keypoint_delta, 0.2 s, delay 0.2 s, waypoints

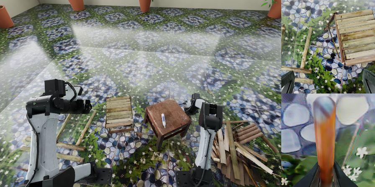R 397 960 518, 0 99 17, 98 -4 22, 17. L -326 538 337, 2 87 50, 100 -1 -3, 98. Camera 1002, -2 79 62, 100 2 0

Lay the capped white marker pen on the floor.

R501525490469499484513502495 L500500500
